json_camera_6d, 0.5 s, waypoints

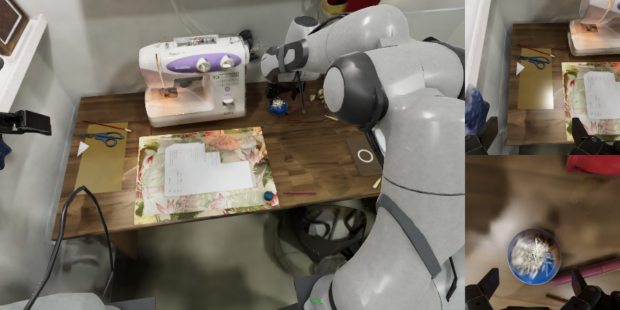R 194 -214 1057, -3 47 88, 97 -20 14, 88. L -405 -45 522, -7 8 99, 99 -8 8, 88. Camera 817, 3 -55 -84
{"right": {"position": [0.194, -0.214, 1.057], "rotation": [-0.246, -0.862, 0.444, 0.969, -0.202, 0.144], "gripper": 0.088}, "left": {"position": [-0.405, -0.045, 0.522], "rotation": [-0.087, -0.994, 0.073, 0.994, -0.081, 0.075], "gripper": 0.088}}

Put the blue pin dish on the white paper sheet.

{"right": {"position": [0.191, -0.217, 1.063], "rotation": [-0.260, -0.865, 0.429, 0.964, -0.207, 0.166], "gripper": 0.088}, "left": {"position": [-0.405, -0.045, 0.522], "rotation": [-0.087, -0.994, 0.073, 0.994, -0.081, 0.075], "gripper": 0.088}}
